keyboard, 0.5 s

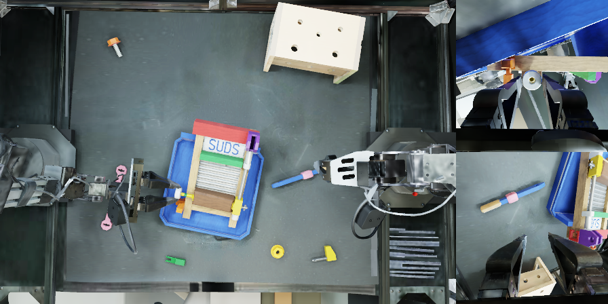R 224 701 7, -38 92 1, -92 -38 -7, 32. L -112 783 -60, 97 23 -11, 19 -36 91, 27. Camera 859, 2 100 5, 100 -2 0

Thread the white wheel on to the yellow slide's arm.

R> x1 L> d8 s2 l1 x27
